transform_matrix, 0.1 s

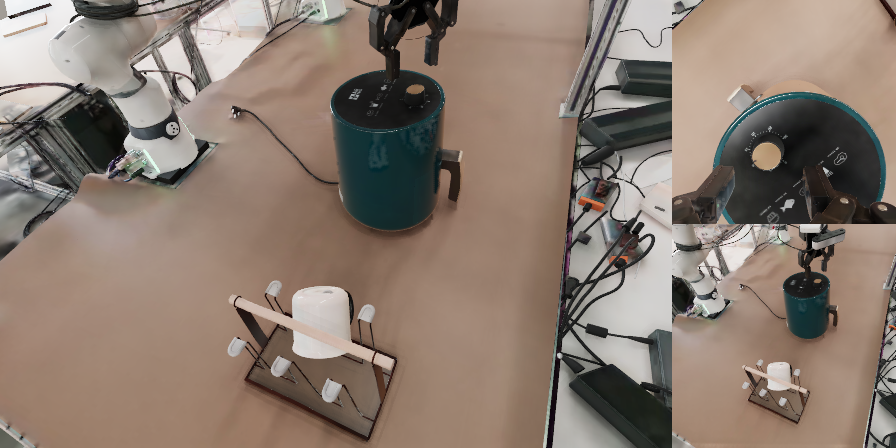R 670 48 322, 0 0 -100, -66 -76 0, 57. Camera 831 -556 646, -34 56 -75, 91 39 -12
matrix: 0.755 -0.655 0.001 0.670 -0.655 -0.755 -0.001 0.048 0.001 0.000 -1.000 0.322; gripper: 0.057

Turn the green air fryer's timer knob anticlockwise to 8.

matrix: 0.737 -0.675 0.001 0.675 -0.675 -0.737 0.000 0.050 0.001 0.000 -1.000 0.316
